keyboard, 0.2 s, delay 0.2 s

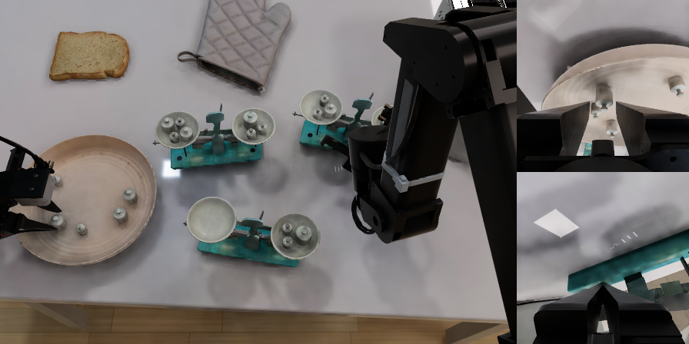R 193 680 408, 16 62 77, -86 -30 41, 0. L -314 669 277, 57 82 -2, 1 2 100, 29. Camera 711, 1 88 47, 100 -1 0

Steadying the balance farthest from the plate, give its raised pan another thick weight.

L> x17
